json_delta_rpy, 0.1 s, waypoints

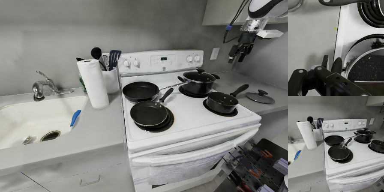R 486 -244 233, 4 0 -100, 17 99 1, 88. Camera 190 575 404, 75 -40 -53, -48 -88 -2

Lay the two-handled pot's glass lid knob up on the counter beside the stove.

{"arm": {"position": {"x": 77.4, "y": 46.2, "z": -2.1}, "rotation": {"roll": 0.2, "pitch": 2.2, "yaw": 3.4}, "grip": 1.00}}
